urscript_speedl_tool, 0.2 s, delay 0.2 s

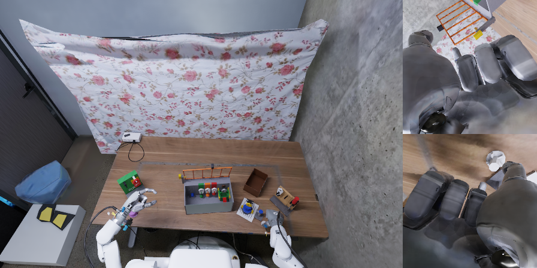R 366 1278 407, 2 100 -3, -55 -1 -84, 40, tips -55 -136 235, -52 -186 235, -22 -137 133, -3 -139 130, 16 -145 125. L -259 1030 450, 97 25 7, -12 19 97, 40, tips -78 138 222, -77 188 222, -35 144 124, -15 144 123, 4 153 118. Camera 1332, -1 76 65, 100 2 0

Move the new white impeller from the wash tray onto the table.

speedl(in_tool([-0.003, 0.004, 0.053, -0.01, 0.00, -0.04]), a=5) # right
rq_move(147) # right
set_thumb([0.000, 0.000, 0.000]) # right
set_index([0.000, 0.000, 0.000]) # right
set_middle([0.000, 0.000, 0.000]) # right
set_ring([0.000, 0.000, 0.000]) # right
set_little([0.000, 0.000, 0.000]) # right
speedl(in_tool([0.000, 0.000, 0.000, 0.00, 0.00, 0.00]), a=5) # left
rq_move(142) # left
set_thumb([0.000, 0.000, 0.000]) # left
set_index([0.000, 0.000, 0.000]) # left
set_middle([0.000, 0.000, 0.000]) # left
set_ring([0.000, 0.000, 0.000]) # left
set_little([0.000, 0.000, 0.000]) # left
